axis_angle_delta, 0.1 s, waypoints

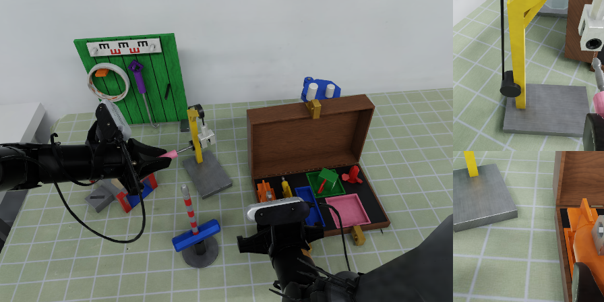R 330 -27 54, 89 14 -44, 15 -99 -1, 24. L 402 171 138, 41 -77 -49, -88 -47 0, 13. Camera 18 34 588, 66 3 -75, -1 -100 -5

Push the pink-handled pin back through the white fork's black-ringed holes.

right position: -0.1 -0.7 -1.0; rotation: -0.97 0.18 0.13 1.0; gripper: 0.0
left position: 0.0 -0.1 0.0; rotation: 0.31 -0.71 0.63 0.1; gripper: 0.0
